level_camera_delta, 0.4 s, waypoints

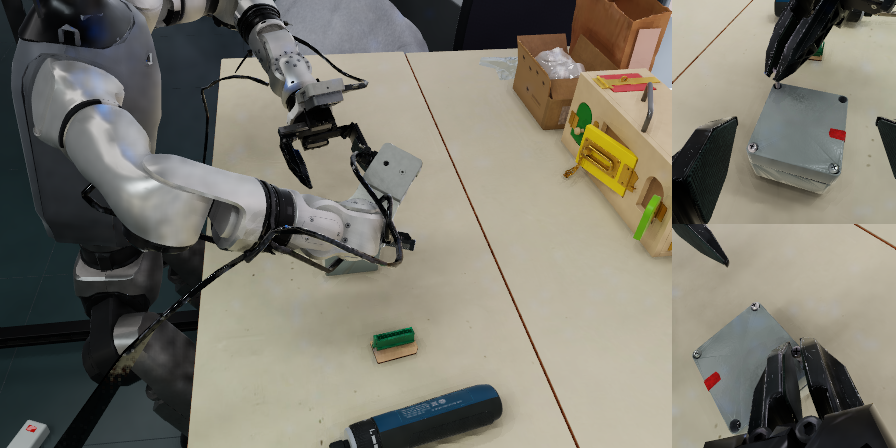R 54 494 594, 22 57 79, 96 1 -27, 6. L 4 469 658, 38 39 -84, -91 -2 -42, 78. Camera 580, 0 65 76, 100 -1 0

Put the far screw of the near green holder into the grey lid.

R501505498499501500496 L500500500500500500501
